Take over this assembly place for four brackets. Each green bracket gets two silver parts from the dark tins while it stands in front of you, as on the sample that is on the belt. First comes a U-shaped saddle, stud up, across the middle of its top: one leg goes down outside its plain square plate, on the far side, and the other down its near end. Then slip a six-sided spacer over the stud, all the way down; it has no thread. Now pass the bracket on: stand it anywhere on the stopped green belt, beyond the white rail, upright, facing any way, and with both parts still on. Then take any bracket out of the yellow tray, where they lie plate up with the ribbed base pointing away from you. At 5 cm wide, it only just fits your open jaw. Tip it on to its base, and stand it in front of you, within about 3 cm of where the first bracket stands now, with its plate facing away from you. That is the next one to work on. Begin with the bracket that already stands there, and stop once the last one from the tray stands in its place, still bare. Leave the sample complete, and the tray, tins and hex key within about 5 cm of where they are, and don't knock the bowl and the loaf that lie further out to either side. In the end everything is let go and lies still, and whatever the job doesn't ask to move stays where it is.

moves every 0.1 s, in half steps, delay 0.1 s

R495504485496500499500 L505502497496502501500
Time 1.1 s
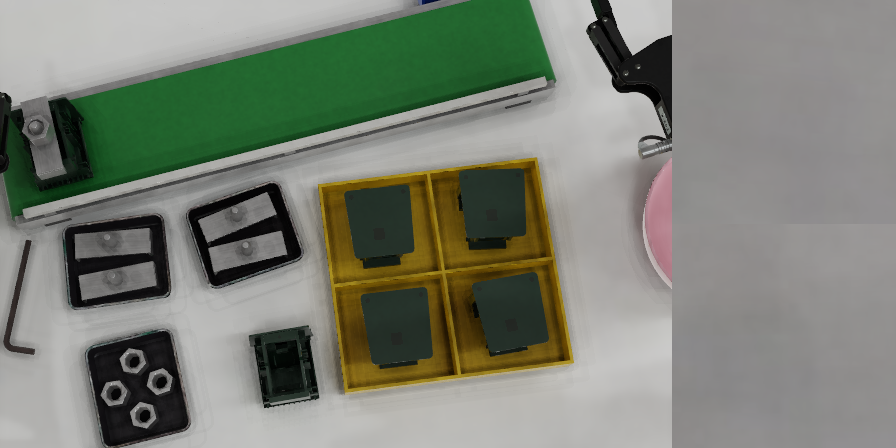C576 R558693346469495595595494530062e592658231 L427690325488495599599493511062e442656206

R493510468490500500500 L510506494492506500500
R488516446484498500500 L515510489485510501500
R486516435482498500500 L518512486481512502500
R485518431482498500500 L520510484481512502500
R485518431482498498500 L522512486481512502500
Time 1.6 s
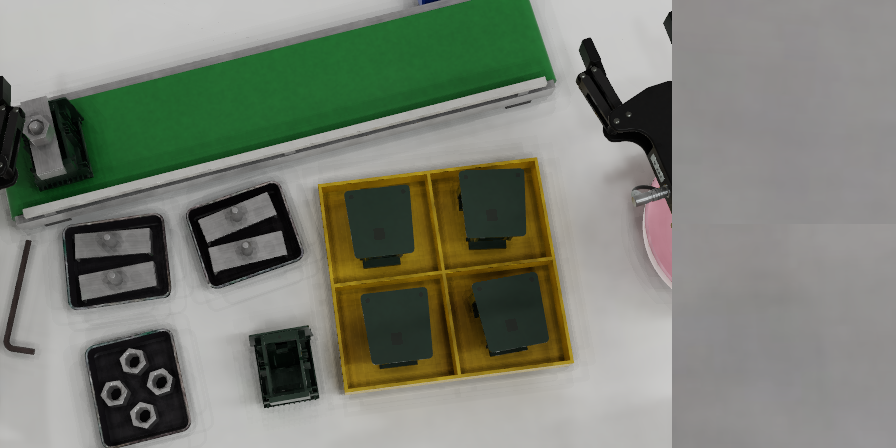C576 R556697335469507595595498532062e595657218 L431692323495505600600494505062e438655198

R485518429480498496500 L522512486481512504500
R485518429480500496500 L522512484481512504500
R490512453488500497500e511484461 L515508489487508503500
R488512452488498497500e510482465 L515510489489508504500
R485516439484498496500 L517512487485512505500
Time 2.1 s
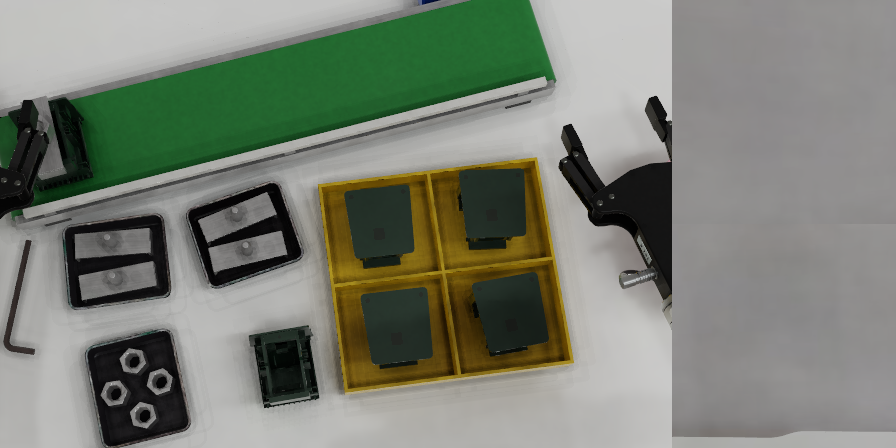C576 R553701320468521593595499533062e597652203 L435694320504519598600497497062e431651192

R483520429481498494500 L520514484481514504500e456472494
R490512455488500497500 L512506491487508503500
R488510454488500497500 L517508489487508503462
R487516440485498495500 L520512486483512504462
R481518428481498494500 L522512484480514506474
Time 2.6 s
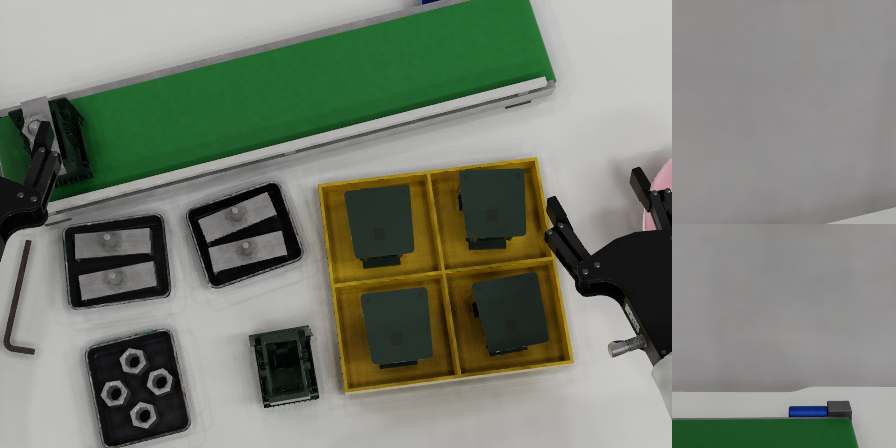C576 R549705306468534589594500534062e595647192 L439697317512532594599499488042e424646191

R490512453488498497500 L514506491489510504492
R488512452488500497500 L517508489487510503500
R487516440485500495500 L520514484481512504500
R483518431481498494500 L524512483478514505500
R488512446484498496500 L530516478473518508500
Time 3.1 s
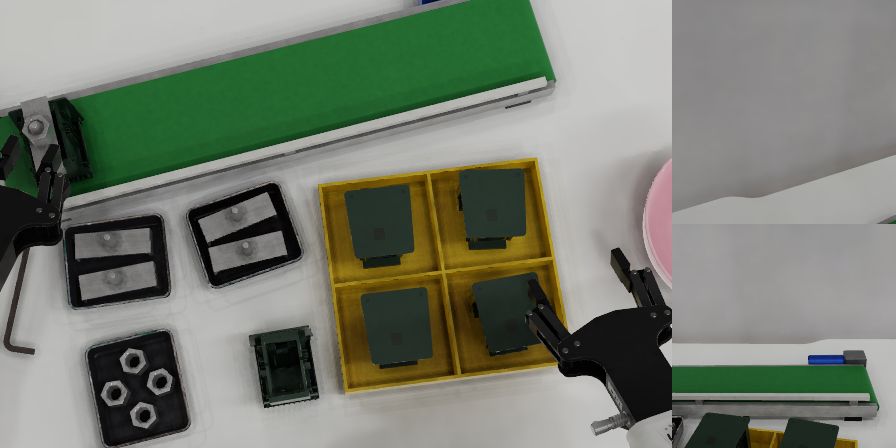C576 R546709290469547583594500535062e591641182 L444700313520546586598499478024e415638195

R491510457488500497500 L534520475469520509500
R495506476495500497500 L536518475469522511500
R496502491 L537520473468522513500
L535520473470524516500
L535520471470524516500
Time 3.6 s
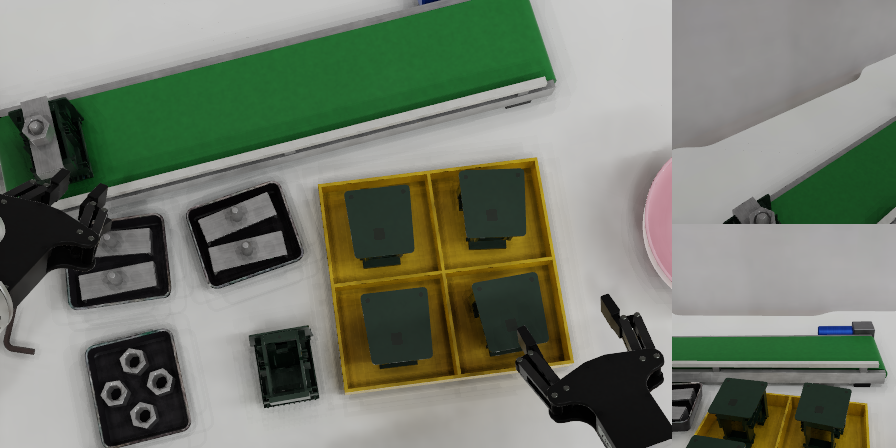C576 R545711283470553579593500536062e588637177 L453705307528569567592499462024e406622211

L533518473469522518500
L532518475471522518500
L530520474473522519500
L529522474471520520500
L530520474473520520500
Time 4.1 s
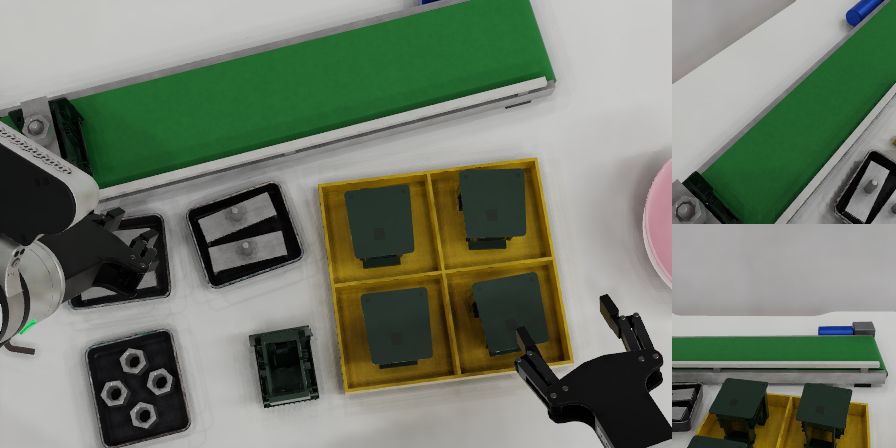C576 R544711283470553579593500536062e588637177 L462710300527587540583500444024e410606233

L529514480478518517500e541510546
L520512484483512513500e527520527
L517510487486508509500
L515510489490510510500
L515508489490508510500
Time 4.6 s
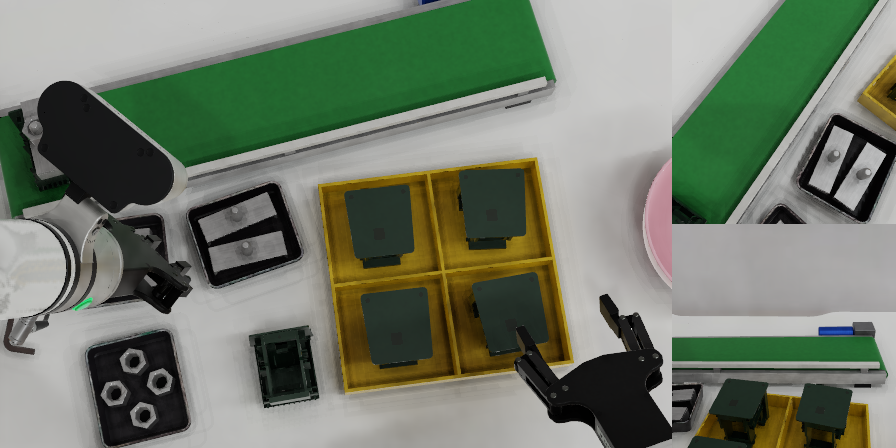C576 R544711283470553579593500536062e588637177 L467713296520595522575500434024e418606244

L511508488490508508500
L509506490492506508500e520512513
L509506490492506508500e520514513
L512506491492506506500
L507504495495504505500
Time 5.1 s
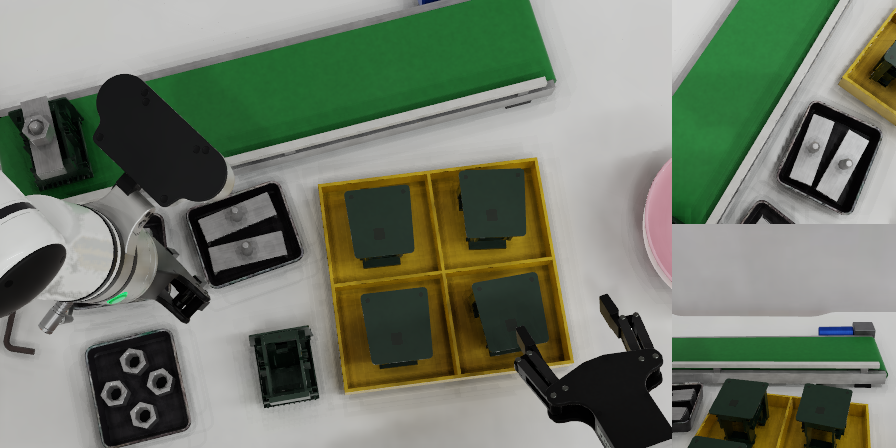C576 R544711283470553579593500536062e588637177 L470715293514598514571500430024e424608248

L503502497
hold
L498502498
hold
hold
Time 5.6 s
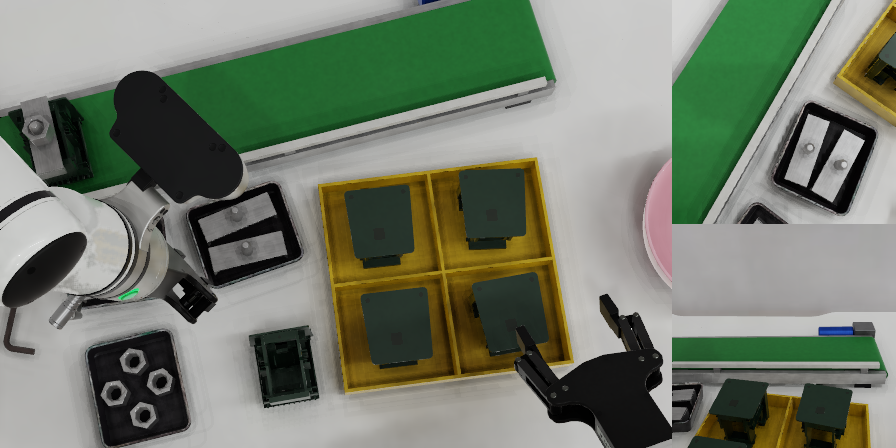C576 R544711283470553579593500536062e588637177 L471715293513598513570500429024e426608250

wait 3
L505506503
L510512509
L524526520
L533536528
L540540532
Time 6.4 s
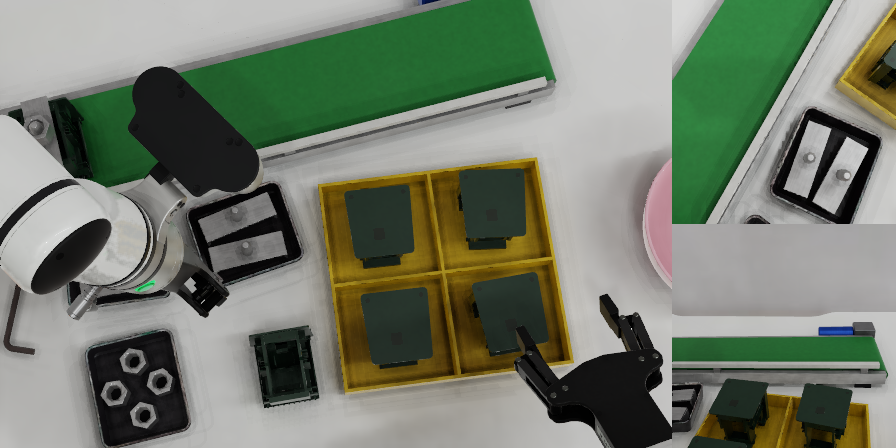C576 R544711283470553579593500536062e588637177 L474719295512599512570500428024e430611252

L540540534
L531538527
L520534519
L511530513
L508528510
